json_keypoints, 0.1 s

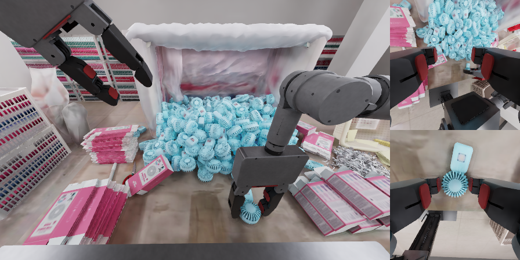R 357 -206 27, -7 0 -100, 5 -100 0, 96. L 519 187 427, 30 -42 -85, -5 -90 43, 106. Base. Head 0 35. Camera 129 -2 555, 82 -1 -58, -1 -100 0
{"right": {"points": [365.7, -206.2, 146.5, 354.4, -148.2, 27.0, 360.0, -264.2, 26.6]}, "left": {"points": [482.4, 238.0, 529.6, 515.6, 130.3, 454.3, 522.1, 243.8, 400.1]}, "base": [0.0, 0.0, 0.000], "head": [0.000, 0.610]}

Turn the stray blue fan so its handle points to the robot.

{"right": {"points": [365.4, -206.4, 144.8, 355.1, -172.1, 25.2, 358.5, -240.8, 25.0]}, "left": {"points": [482.3, 237.9, 529.6, 515.7, 130.2, 454.3, 522.1, 243.8, 400.1]}, "base": [-0.1, -0.2, 0.000], "head": [0.000, 0.609]}
